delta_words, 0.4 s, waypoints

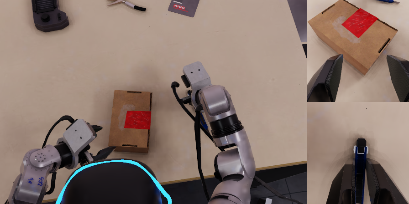R 118 803 350, -16 91 38, 92 0 39, 14. L -107 722 212, 69 55 48, 58 -2 -81, 56. Camera 815, 1 92 39, 100 -1 0

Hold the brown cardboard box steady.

R right 5 up 107 near 8 tipaway 13 ccw 13 tipleft 20 close 14 L right 0 open 1
